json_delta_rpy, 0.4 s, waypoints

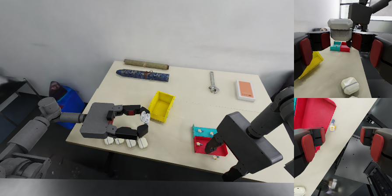R 357 -316 774, 1 1 -100, -94 -35 -1, 106. L 493 10 899, -6 -100 -1, -100 6 0, 37. Base. Camera 138 0 1455, 67 2 -74, 2 -100 -1

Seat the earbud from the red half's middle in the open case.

{"right": {"position": {"x": -1.6, "y": -1.4, "z": -2.1}, "rotation": {"roll": 0.0, "pitch": 0.0, "yaw": -0.2}}, "left": {"position": {"x": 0.1, "y": 0.3, "z": -0.2}, "rotation": {"roll": 0.2, "pitch": 0.0, "yaw": 0.0}, "grip": 0.26}}
